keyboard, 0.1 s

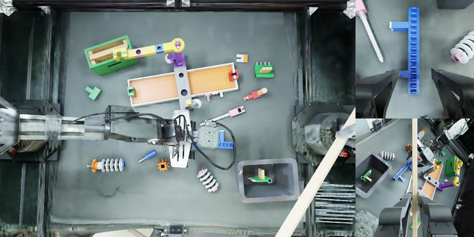R 290 380 -5, -69 73 -1, -50 -46 73, 8. L 46 657 -25, 50 86 -15, -5 -15 -99, 47. Camera 717, 0 100 7, 100 0 0

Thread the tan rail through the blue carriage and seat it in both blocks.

R> x8 L> d1 f2 s1
